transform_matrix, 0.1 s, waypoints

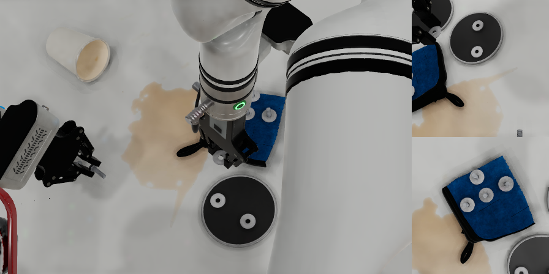R 331 -106 103, -2 15 -99, -67 -74 -10, 20. L 333 84 73, 9 -38 -92, -78 55 -30, 10. Camera -16 -213 871, 43 15 -89, 3 -99 -15
right matrix: 0.743 -0.670 -0.017 0.331 -0.660 -0.736 0.153 -0.106 -0.115 -0.103 -0.988 0.103; gripper: 0.020
left matrix: -0.621 -0.779 0.088 0.333 -0.744 0.551 -0.377 0.084 0.245 -0.300 -0.922 0.073; gripper: 0.010

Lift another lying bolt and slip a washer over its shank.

right matrix: 0.688 -0.726 -0.019 0.345 -0.695 -0.666 0.270 -0.085 -0.209 -0.172 -0.963 0.144; gripper: 0.014
left matrix: -0.594 -0.790 0.153 0.345 -0.672 0.382 -0.634 0.012 0.443 -0.479 -0.758 0.104; gripper: 0.000
